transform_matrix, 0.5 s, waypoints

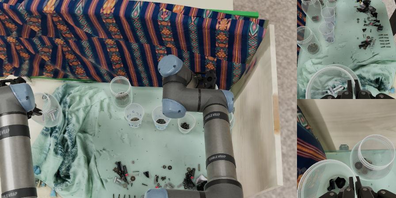R 609 -218 182, 0 -52 -85, -100 0 0, 6. L 447 358 364, 0 -52 -85, -100 0 0, 7. Camera 72 -32 1459, 38 3 -92, 8 -100 0
right matrix: -0.002 -1.000 0.003 0.609 -0.851 0.000 -0.525 -0.218 0.525 -0.003 -0.851 0.182; gripper: 0.006
left matrix: -0.002 -1.000 0.003 0.447 -0.853 0.000 -0.521 0.358 0.521 -0.004 -0.853 0.364; gripper: 0.007

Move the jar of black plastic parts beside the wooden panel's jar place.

right matrix: -0.001 -1.000 -0.001 0.609 -0.851 0.001 -0.525 -0.218 0.525 0.000 -0.851 0.161; gripper: 0.036
left matrix: 0.000 -1.000 0.004 0.447 -0.853 -0.002 -0.522 0.358 0.522 -0.004 -0.853 0.364; gripper: 0.000
